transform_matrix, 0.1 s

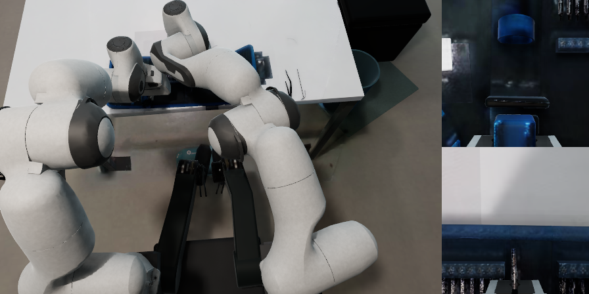R 738 42 20, 6 0 -100, -4 -100 0, 4. L 591 193 29, -1 0 -100, -3 -100 0, 27. Camera 2 -49 983, 37 -2 -93, -8 -100 -1
right matrix: 0.997 -0.041 0.058 0.738 -0.041 -0.999 0.001 0.042 0.058 -0.003 -0.998 0.020; gripper: 0.004
left matrix: 0.999 -0.034 -0.010 0.591 -0.034 -0.999 -0.004 0.193 -0.010 0.004 -1.000 0.029; gripper: 0.027

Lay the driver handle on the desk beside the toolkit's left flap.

right matrix: 0.998 -0.035 0.044 0.719 -0.035 -0.999 -0.005 0.017 0.044 0.004 -0.999 0.062; gripper: 0.000
left matrix: 0.999 -0.034 -0.005 0.589 -0.034 -0.999 -0.006 0.216 -0.005 0.006 -1.000 0.069; gripper: 0.022
